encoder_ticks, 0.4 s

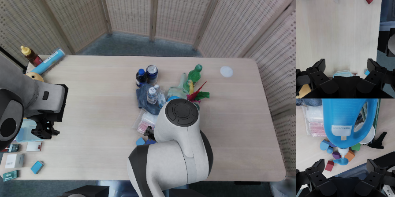R joints 8 -31 23 -165 20 130 -7, 272 -89 183, -8 3 -100, -42 -91 1, 85. L joints 0 -40 1 -155 0 113 45, 326 254 300, -2 -2 -100, -100 -2 2, 85. Camera 192 -26 854, 36 -1 -93, 3 -100 2
2141,1698,2310,174,2278,3532,1974,85,2050,1596,2058,289,2042,3338,2561,85

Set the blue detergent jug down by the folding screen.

2146,1709,2310,171,2292,3541,1963,85,2050,1596,2058,289,2042,3338,2561,85
